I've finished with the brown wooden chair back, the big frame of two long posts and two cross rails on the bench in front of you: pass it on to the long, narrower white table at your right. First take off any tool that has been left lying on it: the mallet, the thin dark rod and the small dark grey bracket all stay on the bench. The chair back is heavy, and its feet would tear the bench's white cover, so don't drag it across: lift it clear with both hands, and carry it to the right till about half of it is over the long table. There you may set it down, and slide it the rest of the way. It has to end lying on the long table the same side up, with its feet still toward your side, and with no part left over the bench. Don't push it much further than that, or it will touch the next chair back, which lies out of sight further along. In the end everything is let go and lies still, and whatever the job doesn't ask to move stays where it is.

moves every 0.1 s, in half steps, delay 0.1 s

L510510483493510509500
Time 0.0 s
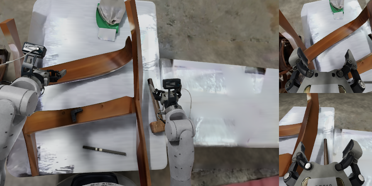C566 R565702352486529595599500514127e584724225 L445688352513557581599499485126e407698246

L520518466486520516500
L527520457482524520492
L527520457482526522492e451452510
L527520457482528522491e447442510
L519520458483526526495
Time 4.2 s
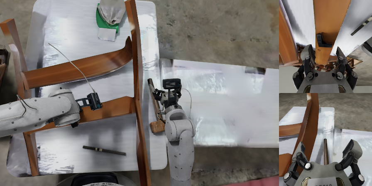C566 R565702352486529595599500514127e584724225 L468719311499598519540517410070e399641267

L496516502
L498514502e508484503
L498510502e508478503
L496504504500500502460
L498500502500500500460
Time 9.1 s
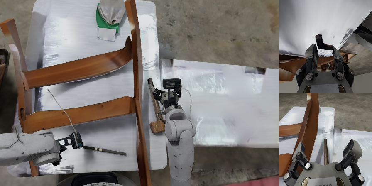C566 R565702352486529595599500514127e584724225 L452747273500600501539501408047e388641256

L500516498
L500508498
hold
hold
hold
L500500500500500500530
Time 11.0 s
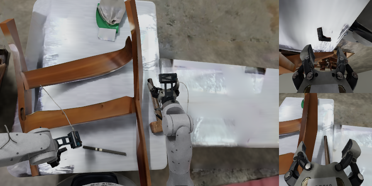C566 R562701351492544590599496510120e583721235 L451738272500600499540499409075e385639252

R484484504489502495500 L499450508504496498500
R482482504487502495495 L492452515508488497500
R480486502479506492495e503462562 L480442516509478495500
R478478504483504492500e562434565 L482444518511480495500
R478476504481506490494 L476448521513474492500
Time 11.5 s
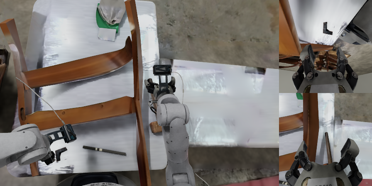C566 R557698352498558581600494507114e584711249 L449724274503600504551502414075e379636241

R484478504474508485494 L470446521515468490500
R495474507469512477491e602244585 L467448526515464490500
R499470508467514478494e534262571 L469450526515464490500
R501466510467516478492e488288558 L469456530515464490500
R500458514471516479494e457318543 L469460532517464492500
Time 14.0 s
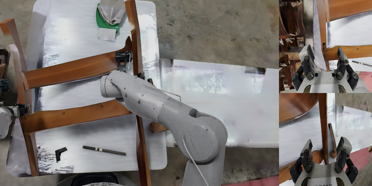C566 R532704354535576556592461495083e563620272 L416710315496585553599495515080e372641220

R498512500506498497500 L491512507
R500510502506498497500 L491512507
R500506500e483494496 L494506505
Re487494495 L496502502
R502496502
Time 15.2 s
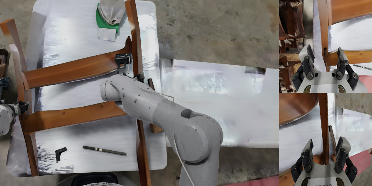C566 R534709357535572559592460494076e559621273 L415715320496584554598494517078e373641224

R519538528500500498487e470516505 L495546525498500500485
R521532530502500496491 L495546525498500500491
R519528522500502498491 L496538521500500500491
R512524517500502500495 L496530515500500500494
R505514509500500500460 L497516506500500500460
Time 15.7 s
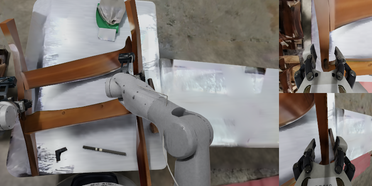C566 R538717363536572559591459494059e555626275 L414726326497585553598494516060e375641232

R502506502500500500460e488500497 L498506502500500500460
R500500502500500500460e487496495 L500502500500500500460
R498498502500498500473 L498500500500500502473
R496500500500500500474 L498500500500500502473
R496500500500500500474 L498502500500500502473
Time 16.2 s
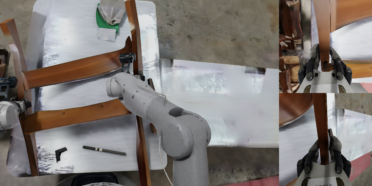C566 R539718364537572559591459494027e554626275 L414727326497585553598493516028e375641233

R496486500 L498488500
R496474500 L498476500
R498448504 L500450502
R503422512 L505428508
R504402520510500499490 L508410515508502499490
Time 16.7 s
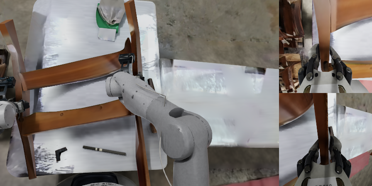C566 R538716361536575556591459496027e553624273 L413724324496587550598495517028e375640231

R504398520510500499490 L508406517508502499490
R504412516508500499490 L508422515506502499490
R504424516508500499490 L506434513506502499490
R504450516508500497490 L505456511506502499490
R504468516508500497490 L505472511506502499490
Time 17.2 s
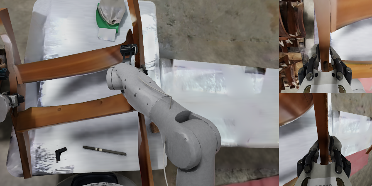C566 R538701362536574557591459496027e553616269 L413709324496586550598494517028e374639228

R504476514506500499490 L507482511506502499490
R504476514506500499490 L507482511506502499490
R504476514508502499490 L505482511506502501490
R503480512506502499490 L505484509506502501490
R503486508 L505488508
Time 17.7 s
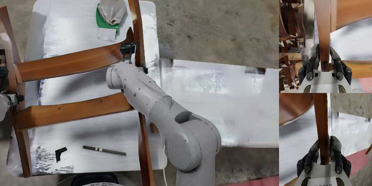C566 R538699363536573558591459495027e553615268 L413707325496586552598494517028e374638227

R503492506 L504494504
R500496504 L504496500
hold
hold
hold
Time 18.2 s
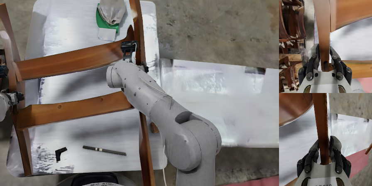C566 R538697364536572559591459494027e553615268 L414706326496585553598494516028e374638228

hold
R520502500 L521500504
R543502503 L541500509
R565504503 L562500517500504500490
R571504502500502502490 L567500519
R573504502 L568498518500504502490
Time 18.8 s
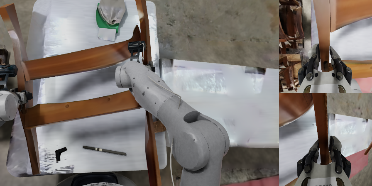C566 R548697365537572559591459493027e558614268 L423706328497585553599494516028e377636234

R571502504500502502490 L568498518
R571502504 L569500520
R571502504500504500490 L567500521500504500490
R571504504 L567500519
R571502504 L568500518502502502490
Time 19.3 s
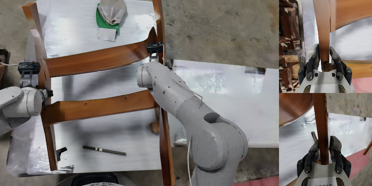C566 R566698366538572558591459491027e568612267 L440706332498585553599495513028e384634248

R571502504500502502490 L569500520
R569502502 L565498521500502502490
R567504503498502504490 L563496523500504504490
R567502505e548510495 L563496523
R567500507500502502490e550512496 L563496523
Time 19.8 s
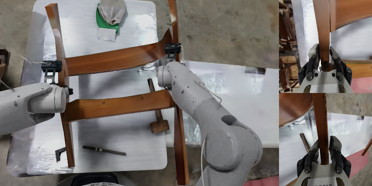C566 R585699368538572557591460490027e578613266 L458706336499585552599495511029e397627261

R567502507500504504490 L563496523502502502490
R567506505 L561498523
R569506504500504502490 L565498523502502502490e568480533
R569506504 L565496523e572482530
R569504504 L563494525
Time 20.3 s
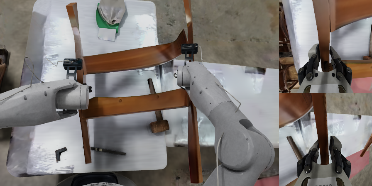C566 R603699369539572557591461487027e588616264 L476706340499585553600495509029e413623270

R569504504500502502490e538520496 L565496525502502504490
R569504506e540524498 L565498525
R567506507500504504490 L563500523
R565506507 L561500523500500502490e576488512
R565504505 L563498523e577488507
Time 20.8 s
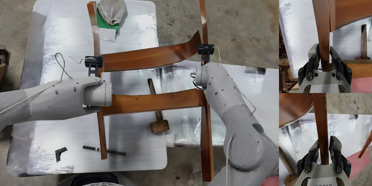C566 R622699371540572556591461485027e596620263 L494705344500585553600497506029e430622276

R567506505498504502490 L561494525502500502490
R567504507 L563494527504500502490
R567504507e527534503 L563496527504500502490
R569506504500504502490e528538503 L565498525502502502490e584498495
R565508507502504504490 L561498527e587498488
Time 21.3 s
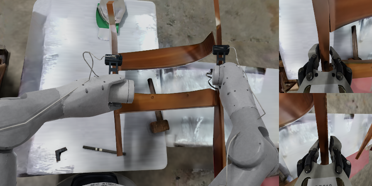C566 R640700372541573555591461484027e601627264 L512705348501585553600497504029e448622277

R561512509 L558498530
R561514509500502502490 L558504532504500502490
R557532508 L553522528
R551546506500504504490 L547536525
R525534503 L522524518
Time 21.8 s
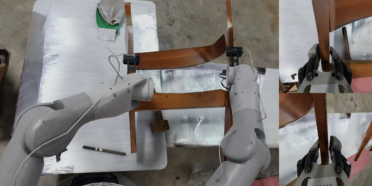C566 R657704373542573555591462482027e604638267 L529709352501585553600498501029e467627275

R512538501 L510528515
R507540505 L504532518
R508546503 L506538515
R502530502 L500520514
R496524504 L494514515
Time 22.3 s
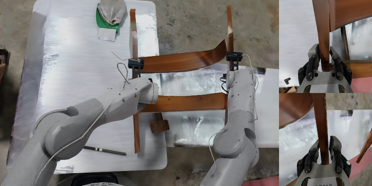C566 R663713373542573554591462481027e604648270 L534717352501585553600498501029e474636275

R494524505 L492514515
R492526505 L491518513
R492522503 L491514513
R492516505 L490510515
R492516505 L490510515
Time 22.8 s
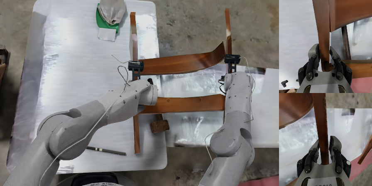C566 R663718373542573554591462481027e603652270 L534722353502585553600497501029e475640275

R492518505 L489510513
R492518505 L489510513
R492516501 L489508511
R492514499 L489506507
R492514497 L489502507
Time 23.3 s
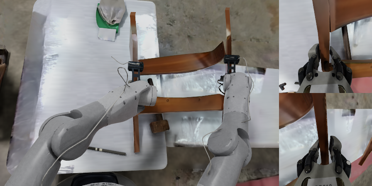C566 R663719374542572555591462480027e603654271 L535724354502584554600497501029e476642275

R492514497 L491502507
R492514497 L491502507
R492514497 L489502507
R494512499 L491500505
R494510499 L492500505
R494510499 L492502503
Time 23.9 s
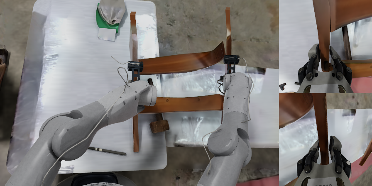C566 R663719374542572555591463480027e603654271 L534724354501584554600497501028e476642275

R494508499 L494502503
R496506498 L494502501
R496506498 L494502501
R496506498 L496502500
R496506498 L496502500
R498504498 L496502500
R498504498 L496502498
R498504498 L498502498
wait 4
R500502500500500500540 L498502498500502502540
R500502500500500500540 L498502498500502502540
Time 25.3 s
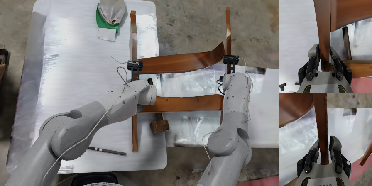C566 R662720374541573555591464480029e603654271 L534724355501584555600498502030e476642275

R502500498500500498537 L502502498498500500536
R504496500500502498518 L510500497500502498517
R506494499500502500505 L508498499500502500505
R504498500 L506502495
hold
